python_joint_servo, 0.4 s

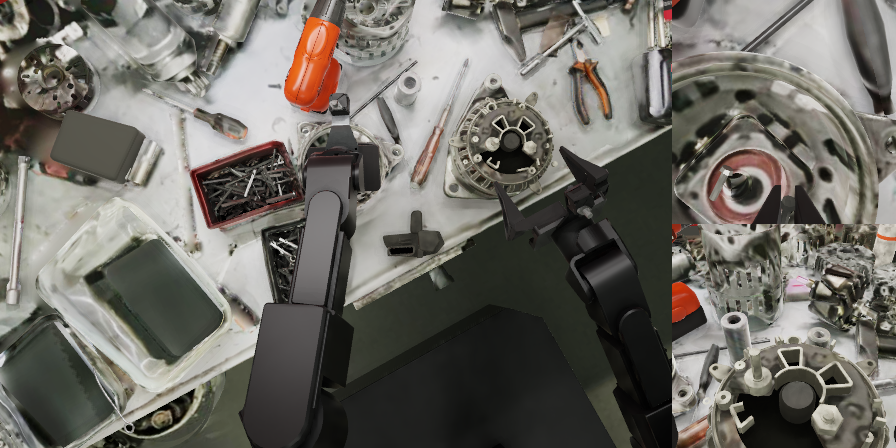R joints 1 4 -2 -114 -4 -1 42, 448 -227 187, 95 -1 -32, -1 -100 0, 99. L joints 63 1 -82 36 81 6 -56, 593 -32 61, 15 -29 -95, -46 -87 19, 6. Camera 455 74 1212, 6 -3 -100, -48 -88 0
right.servo_j([0.014, 0.076, -0.032, -1.992, -0.075, -0.021, 0.740])
right.gripper.move(0.099)
left.servo_j([1.105, 0.015, -1.435, 0.626, 1.408, 0.106, -0.976])
left.gripper.move(0.006)

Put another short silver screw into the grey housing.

left.servo_j([1.086, 0.042, -1.424, 0.559, 1.392, 0.054, -0.958])
left.gripper.move(0.000)
